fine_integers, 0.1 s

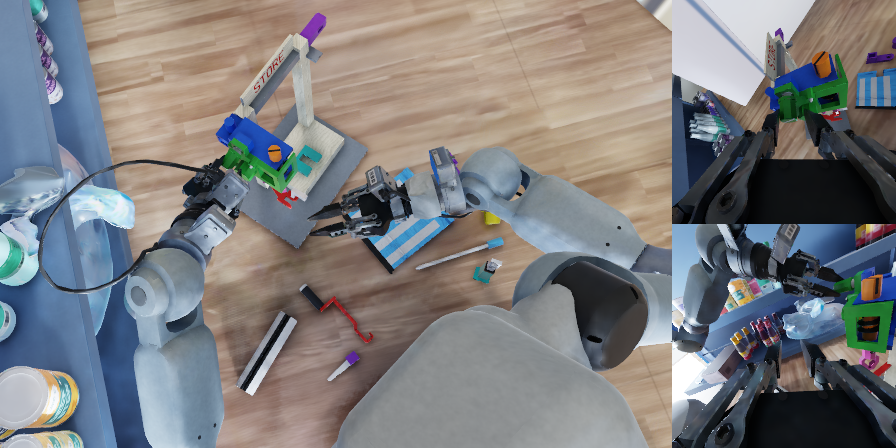R 343 -143 399, 54 82 -17, 76 -56 -33, 28. L 513 -115 418, 44 -68 -59, -86 -13 -49, 34. Camera 116 44 1433, 19 -20 -96, -72 -69 0
34332,-14312,39946,-18371,-6196,-12797,2849,51297,-11500,41807,18105,-19694,13375,3423

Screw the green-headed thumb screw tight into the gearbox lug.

34338,-14298,39964,-18378,-6193,-12814,2915,51925,-11456,42142,18441,-19037,12431,3429
